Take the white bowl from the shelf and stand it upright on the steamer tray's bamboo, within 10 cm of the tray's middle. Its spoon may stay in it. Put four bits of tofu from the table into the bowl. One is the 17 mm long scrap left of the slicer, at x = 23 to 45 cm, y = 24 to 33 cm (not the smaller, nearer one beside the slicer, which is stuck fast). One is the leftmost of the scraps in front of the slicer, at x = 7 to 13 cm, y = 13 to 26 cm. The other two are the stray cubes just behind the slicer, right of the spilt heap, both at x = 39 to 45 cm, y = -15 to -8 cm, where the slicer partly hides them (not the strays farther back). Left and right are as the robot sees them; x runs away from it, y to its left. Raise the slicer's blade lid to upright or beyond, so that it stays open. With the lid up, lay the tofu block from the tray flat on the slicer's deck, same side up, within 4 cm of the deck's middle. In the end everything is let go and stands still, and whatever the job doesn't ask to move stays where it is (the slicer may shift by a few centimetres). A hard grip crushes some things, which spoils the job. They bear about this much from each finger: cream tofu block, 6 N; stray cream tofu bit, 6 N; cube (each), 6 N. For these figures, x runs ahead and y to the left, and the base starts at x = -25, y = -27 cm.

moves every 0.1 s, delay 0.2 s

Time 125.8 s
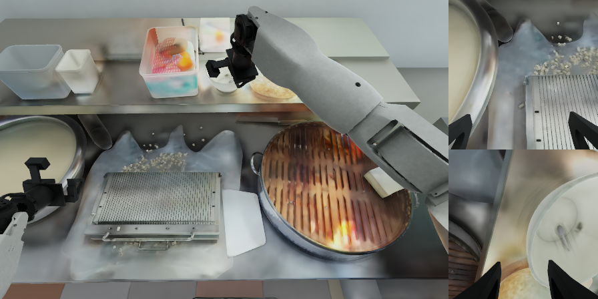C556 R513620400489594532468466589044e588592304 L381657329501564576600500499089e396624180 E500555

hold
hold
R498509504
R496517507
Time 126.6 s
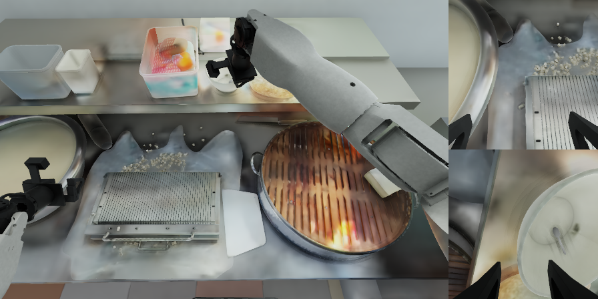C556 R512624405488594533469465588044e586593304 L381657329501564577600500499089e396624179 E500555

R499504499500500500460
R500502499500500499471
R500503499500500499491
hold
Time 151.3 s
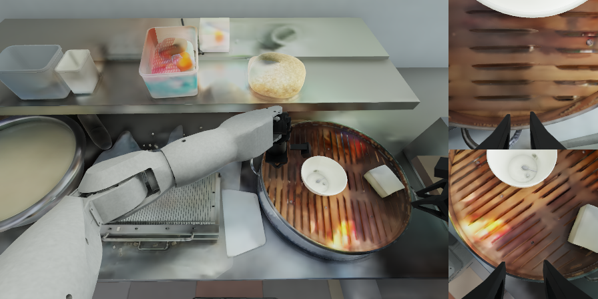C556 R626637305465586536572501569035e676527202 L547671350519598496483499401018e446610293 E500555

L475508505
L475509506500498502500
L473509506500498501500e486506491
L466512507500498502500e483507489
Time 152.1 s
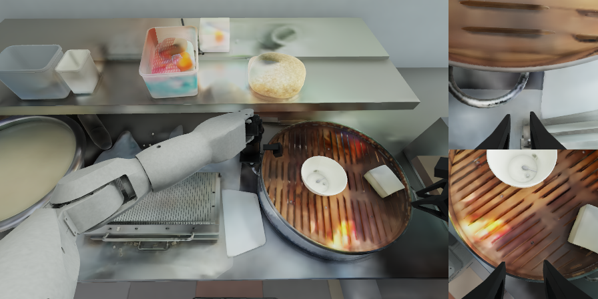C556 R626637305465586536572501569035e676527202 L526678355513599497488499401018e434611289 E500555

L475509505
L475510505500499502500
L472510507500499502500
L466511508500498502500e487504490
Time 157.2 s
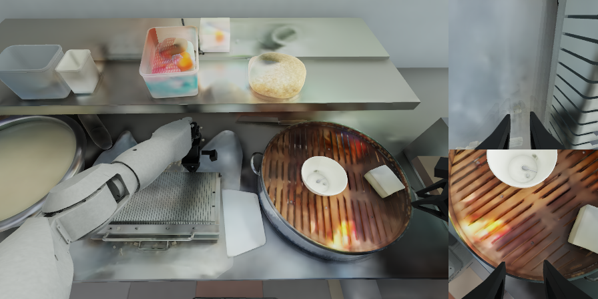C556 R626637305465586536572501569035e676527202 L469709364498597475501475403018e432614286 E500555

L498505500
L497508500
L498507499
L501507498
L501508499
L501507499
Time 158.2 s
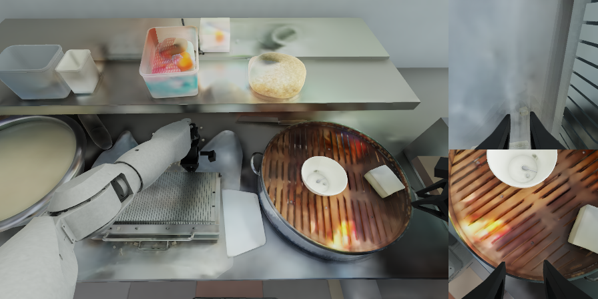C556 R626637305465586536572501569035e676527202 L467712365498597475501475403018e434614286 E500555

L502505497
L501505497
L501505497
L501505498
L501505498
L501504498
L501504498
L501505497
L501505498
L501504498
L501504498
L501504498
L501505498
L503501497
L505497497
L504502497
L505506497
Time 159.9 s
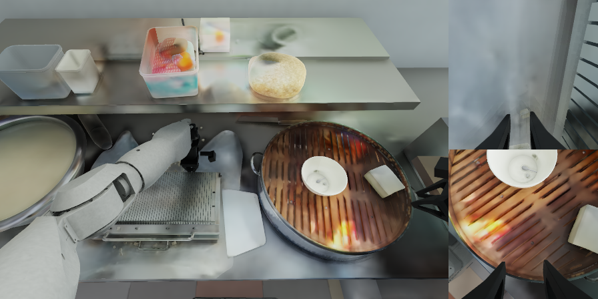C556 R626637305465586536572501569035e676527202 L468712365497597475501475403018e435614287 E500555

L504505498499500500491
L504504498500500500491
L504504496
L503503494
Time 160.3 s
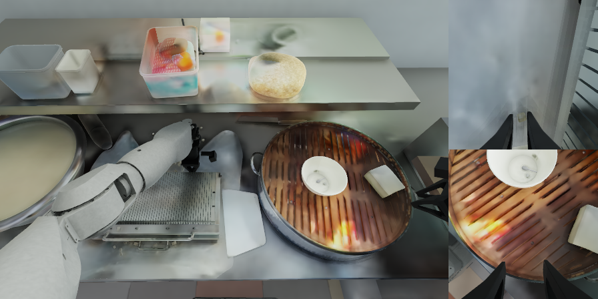C556 R626637305465586536572501569035e676527202 L468713366497597476502476403008e435614287 E500555

L503504494
L503504494
L502499495
L502494495
L501488497500500500500
L498482502503500500500
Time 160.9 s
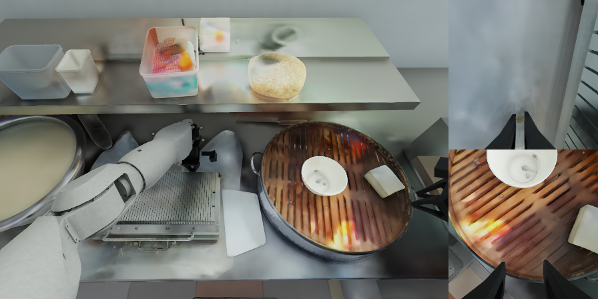C556 R626637305465586536572501569035e676527202 L469712365498597475501475403008e434614286 E500555

L495471510510499500500
L492465515516499499500
L490475511511499500500
L489488506504499501500
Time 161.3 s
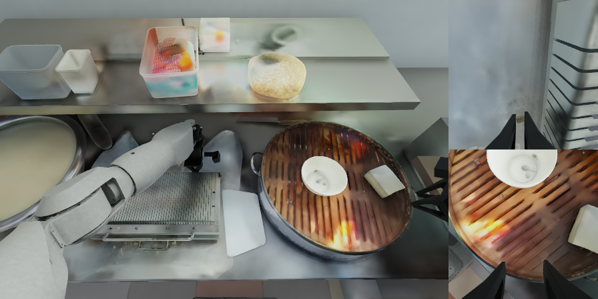C556 R626637305465586536572501569035e676527202 L472707364499598483500483402008e428614284 E500555

L494495505
L499495504
L499494505
L498494506
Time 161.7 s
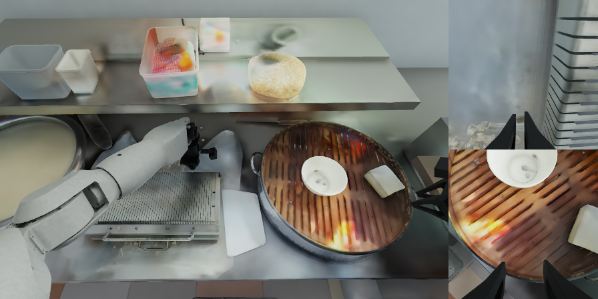C556 R626637305465586536572501569035e676527202 L469703365499599489501489401008e421613281 E500555

L498495505
L499496503
L499497502
L499498502
L499499502
hold
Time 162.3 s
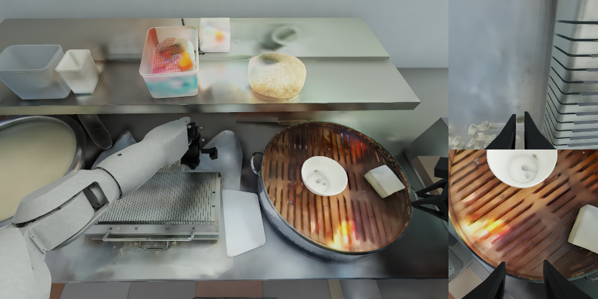C556 R626637305465586536572501569035e676527202 L470703365499599489501489401008e421613281 E500555

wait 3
L509489500504501499500
L519478500509501498500
L529477496508502496500
L530484491503503497500
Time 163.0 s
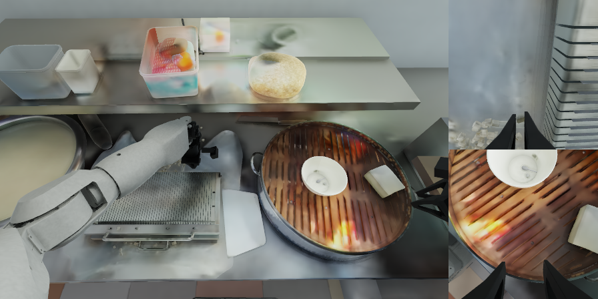C556 R626637305465586536572501569035e676527202 L472700366499600493501493400008e420613281 E500555

L528491489501502498500
L532492488500502498500
L536490488500503497500
L538490488499503497500
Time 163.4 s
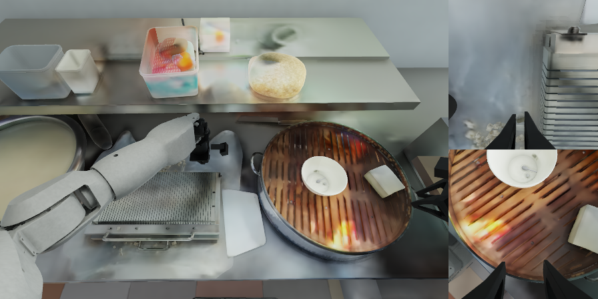C556 R626637305465586536572501569035e676527202 L482692365503600500498500400008e418612280 E500555

L526494491499502498500
L526493492499502498500
L531490491500502497500
L536488491500503497500e515508501
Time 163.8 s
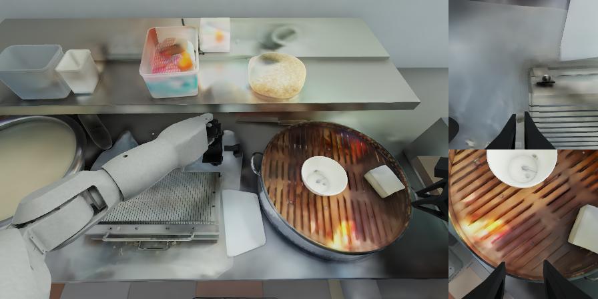C556 R626637305465586536572501569035e676527202 L494688361506600499495499400008e422613281 E500555

L528491493500503498500e514508500
L530493492500502497500
L531493488499502497500
L535492487498502497500
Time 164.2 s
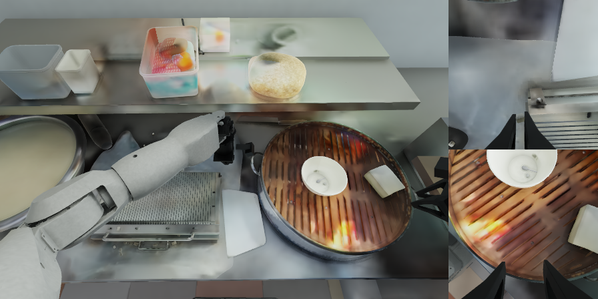C556 R626637305465586536572501569035e676527202 L506683359509600500492500400008e426615282 E500555

L528493490499502498500
L529492490499502498500
L531490490499502498500
L535487491500503497500e520507502
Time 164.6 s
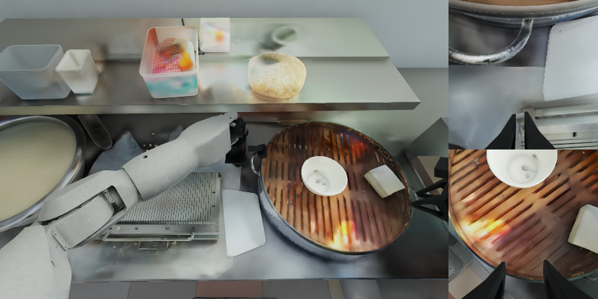C556 R626637305465586536572501569035e676527202 L517681355512599497489499401008e432616284 E500555

L528490493500503497500e517508499
L530492491500502497500
L531493488499502498500
L535492487498503497500
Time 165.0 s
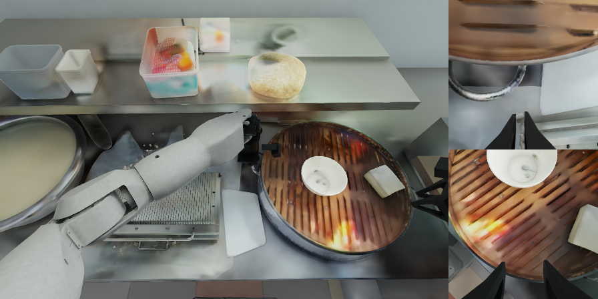C556 R626637305465586536572501569035e676527202 L527675353515599498487500401008e437617285 E500555

L528493490499502498500
L528492492500502498500
L531490492499503497500
L535488491499503496500e524505500
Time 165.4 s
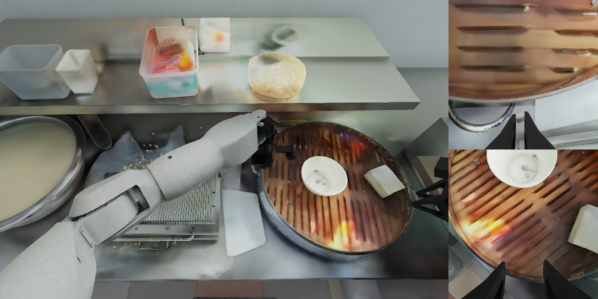C556 R626637305465586536572501569035e676527202 L538673349517598496484499401008e443618285 E500555

L528491492500502497500e520506499
L528494491500503497500
L531496489498504497500
L536496488498504496500
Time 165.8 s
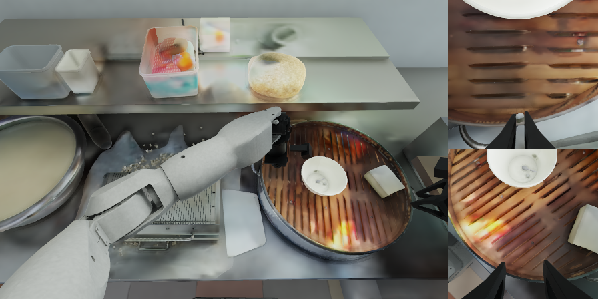C556 R626637305465586536572501569035e676527202 L549668347521598496481500402008e451619286 E500555

L529495490499503496500
L529496490499504496500
L531499490499504496500
L537499489499504495500
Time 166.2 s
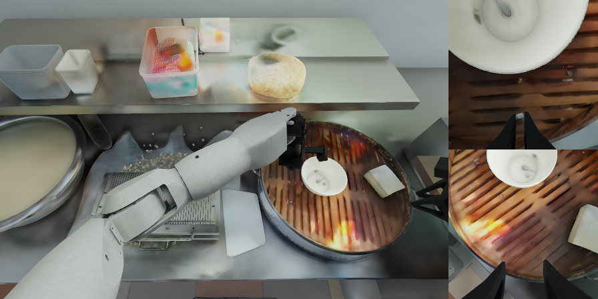C556 R626637305465586536572501569035e676527202 L561666344525597493476499403008e458619287 E500555

L528498489499504496500
L528504490499503497500
L530511493499502497500e529507491
L531513492499502497500e531507490
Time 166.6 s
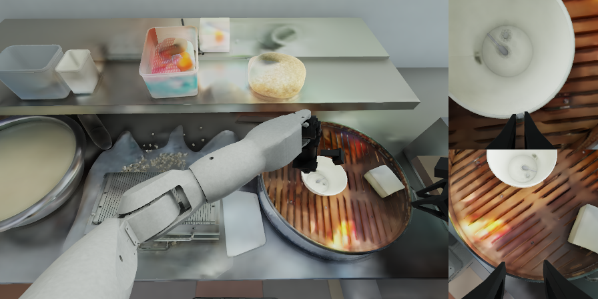C556 R626637305465586536572501569035e676527202 L573665340530595491471500404008e467620286 E500555

L533518488498503498500
L527521490
L521521494
L514516494
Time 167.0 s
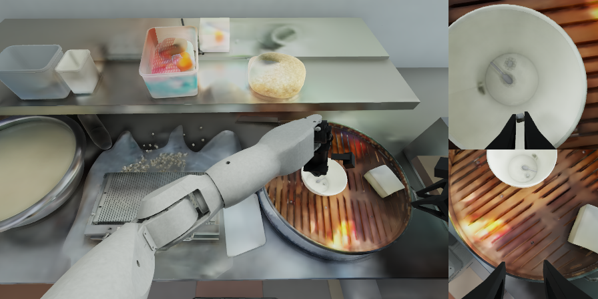C556 R626637305465586536572501569035e676527202 L584671339532594490469501405008e476622284 E500555

L509515495
L507514496
L506513496
L506512495
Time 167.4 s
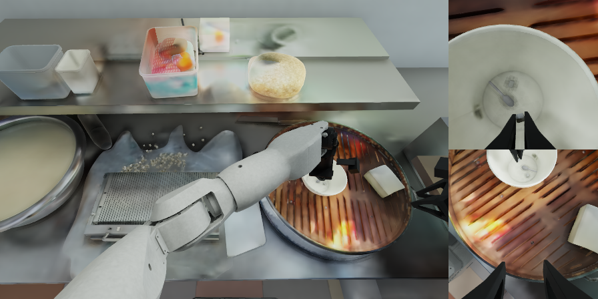C556 R626637305465586536572501569035e676527202 L588676339532594490469500405008e482622282 E500555

L506510495
L505509496
L504510496
L504510496
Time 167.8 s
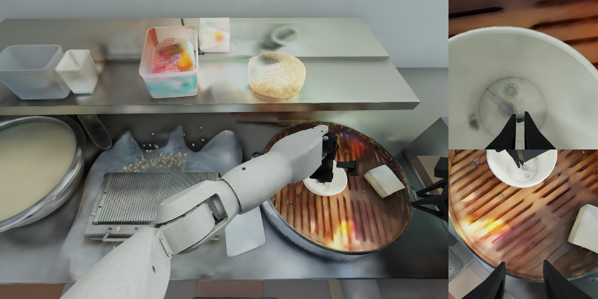C556 R626637305465586536572501569035e676527202 L589679338532594490469500405008e484623281 E500555

L504508496e500499502
L503505496500501499526e498498503
L500501498500500500526
L499498504501499500515
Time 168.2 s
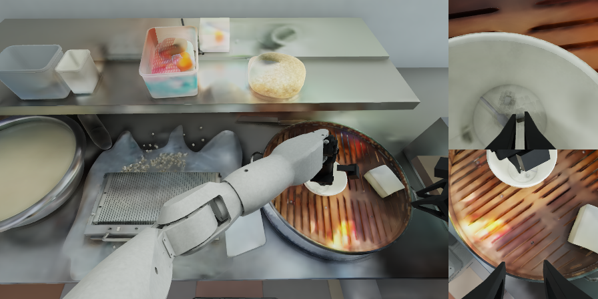C556 R626637305465586536572501569035e676527202 L591683335531594488468499405018e485623280 E500555

L499499503
hold
hold
hold
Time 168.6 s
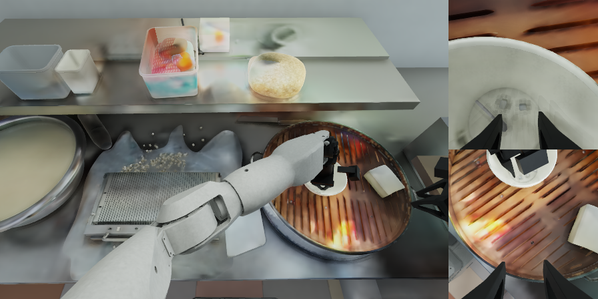C556 R626637305465586536572501569035e676527202 L591682336532594489468500405033e483622282 E500555

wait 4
L492479499
L485457499
L473455497503500500500
L464465497506498500500
L460486489507498500500
L460502484507497501500
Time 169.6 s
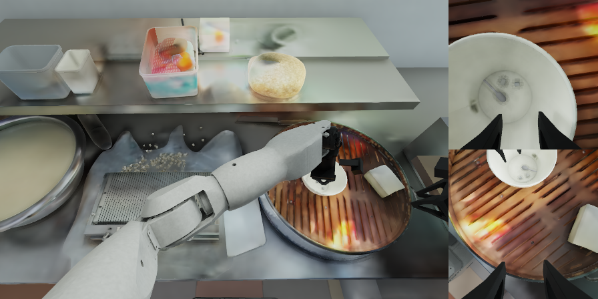C556 R626637305465586536572501569035e676527202 L585667335533594492469503405033e474622284 E500555

L462509479506497501500
L477508484503499501500e478515482
L478506486504499501500e481516479
L477506483507498500500
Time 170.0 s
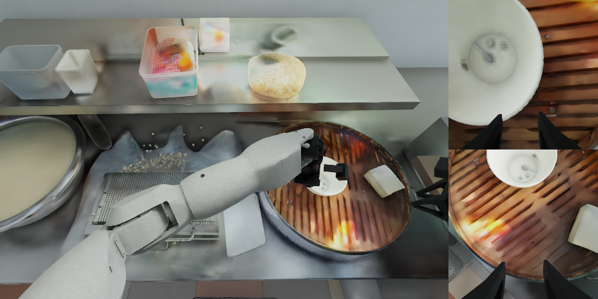C556 R626637305465586536572501569035e676527202 L570666330532595503473512405033e457626280 E500555

L470507475507498500500
L473511482504498501500
L473510485505497501500e478516471
L472507483507497501500e478518465
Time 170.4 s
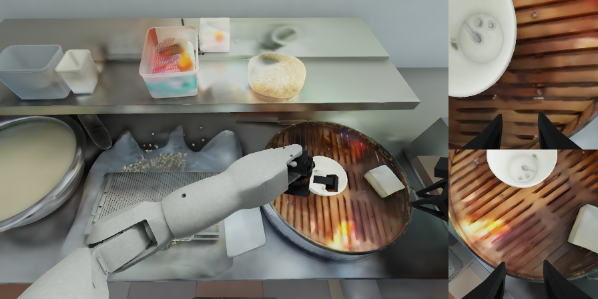C556 R626637305465586536572501569035e676527202 L559668324531594513475521405033e446632271 E500555

L470508474507497500500
L476512476503498500500
L474511481504498501500
L472507482507498501500e481514458
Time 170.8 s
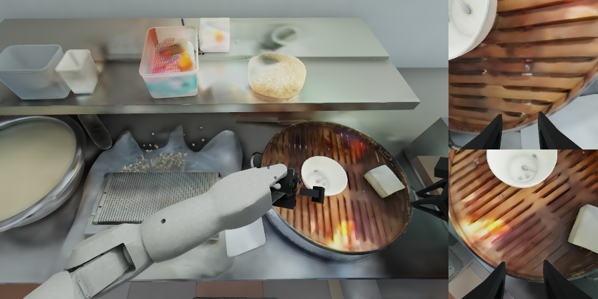C556 R626637305465586536572501569035e676527202 L549670318530592523479530407033e437636260 E500555

L468505479508497501500e480517448
L475510478505498500500e487517451
L474514472504499500500e483513449
L471512473505498501500
